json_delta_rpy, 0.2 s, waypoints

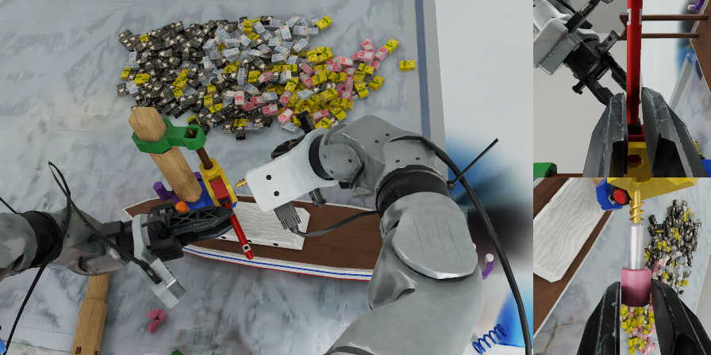R 386 -42 164, 36 66 -66, 61 37 71, 19. L 307 17 165, 28 -96 0, 1 0 -100, 9. Camera 0 -198 717, 53 25 -81, 14 -97 -21

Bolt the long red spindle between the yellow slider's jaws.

{"right": {"position": {"x": -0.3, "y": 3.3, "z": 1.3}, "rotation": {"roll": -0.2, "pitch": -0.1, "yaw": -0.3}, "grip": 0.00}, "left": {"position": {"x": 0.0, "y": 0.0, "z": -0.1}, "rotation": {"roll": -0.1, "pitch": 0.0, "yaw": 0.0}, "grip": 0.00}}
